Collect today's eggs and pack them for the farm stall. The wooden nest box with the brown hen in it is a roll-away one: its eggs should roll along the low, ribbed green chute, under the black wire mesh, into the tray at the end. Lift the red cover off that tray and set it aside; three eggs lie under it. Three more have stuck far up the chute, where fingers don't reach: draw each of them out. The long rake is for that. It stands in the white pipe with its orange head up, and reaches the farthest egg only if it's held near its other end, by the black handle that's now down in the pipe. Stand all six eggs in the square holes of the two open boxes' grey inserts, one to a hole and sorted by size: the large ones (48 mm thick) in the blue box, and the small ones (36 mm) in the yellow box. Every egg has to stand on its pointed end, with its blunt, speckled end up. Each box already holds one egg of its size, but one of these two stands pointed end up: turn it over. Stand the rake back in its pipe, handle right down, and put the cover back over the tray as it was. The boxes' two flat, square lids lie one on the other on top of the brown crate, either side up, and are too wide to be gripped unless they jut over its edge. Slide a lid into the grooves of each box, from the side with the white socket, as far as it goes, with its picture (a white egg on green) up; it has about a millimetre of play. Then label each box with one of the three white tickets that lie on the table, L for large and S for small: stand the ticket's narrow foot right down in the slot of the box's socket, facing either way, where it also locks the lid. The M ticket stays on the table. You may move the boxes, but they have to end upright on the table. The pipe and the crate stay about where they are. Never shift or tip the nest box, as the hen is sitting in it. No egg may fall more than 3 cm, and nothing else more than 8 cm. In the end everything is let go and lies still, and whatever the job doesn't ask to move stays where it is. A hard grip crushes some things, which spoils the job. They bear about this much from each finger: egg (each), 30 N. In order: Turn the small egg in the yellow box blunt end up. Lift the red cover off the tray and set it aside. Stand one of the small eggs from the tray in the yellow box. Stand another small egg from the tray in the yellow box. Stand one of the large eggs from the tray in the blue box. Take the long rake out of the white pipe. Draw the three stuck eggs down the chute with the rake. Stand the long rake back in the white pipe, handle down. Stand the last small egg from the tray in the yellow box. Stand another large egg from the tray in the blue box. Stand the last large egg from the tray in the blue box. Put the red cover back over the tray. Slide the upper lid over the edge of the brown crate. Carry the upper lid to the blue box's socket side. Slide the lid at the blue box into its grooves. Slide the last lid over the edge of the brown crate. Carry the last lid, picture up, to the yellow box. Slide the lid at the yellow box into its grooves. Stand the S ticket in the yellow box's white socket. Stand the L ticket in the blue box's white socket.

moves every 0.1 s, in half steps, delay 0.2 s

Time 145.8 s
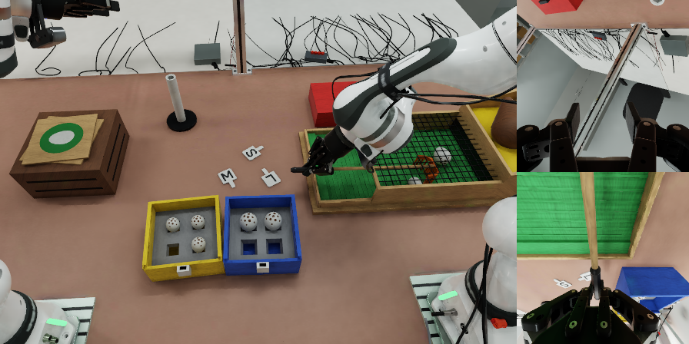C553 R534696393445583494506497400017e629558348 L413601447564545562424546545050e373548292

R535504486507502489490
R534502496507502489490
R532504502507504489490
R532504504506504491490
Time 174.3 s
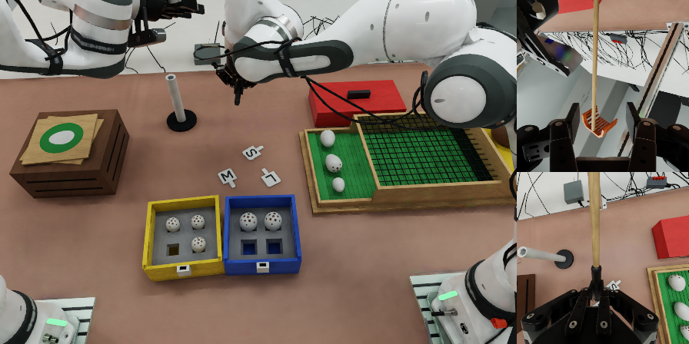C553 R486663449491595529600508503017e587581357 L466610461564546561424545546050e383555319

R539484502520478487490 L542508544
R531486500514488493490 L516502533
R527486499511494497490 L502500523
R525488500509496496490 L497500518
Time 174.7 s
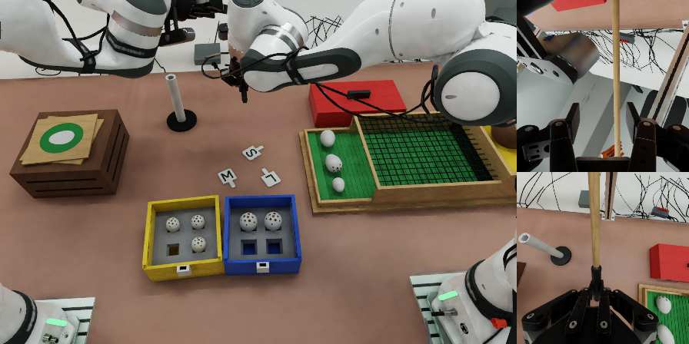C553 R489663450492593536598501519017e588578355 L476612466565546561424546546050e388560327

R522488502509498496490 L498502516
R522488502509498498490 L498504516
R519492497507500498490 L498506514
R518500492 L501506513
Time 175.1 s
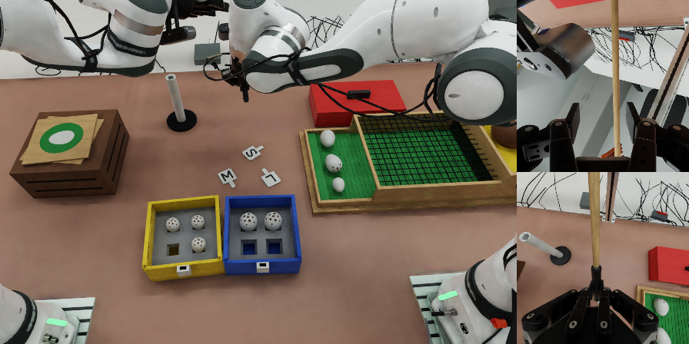C553 R490661451492592539598500521017e590576354 L475611467564545562424546546050e388560328

R515508491 L500504508
R506510493 L501502504
R500510498
R498506501
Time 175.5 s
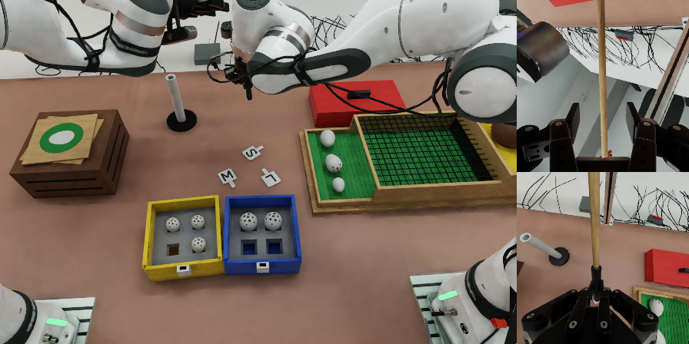C553 R492661450493591540598498521017e591575353 L475612469564545562424546545050e388561329

R495502503 L501498496
R495500505 L501498496
R495500505
R495500505
